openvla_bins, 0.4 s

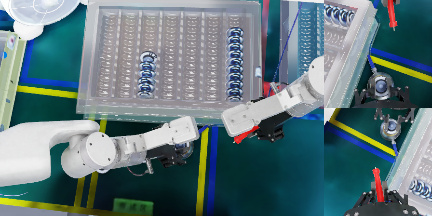R 183 42 779, -33 39 86, -41 -88 24, 13. L 40 79 842, 66 -2 75, 30 92 -24, 22. Camera 890, -6 -23 -97

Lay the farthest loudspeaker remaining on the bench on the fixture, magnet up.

128 128 128 128 128 128 0 129 128 128 128 128 128 157
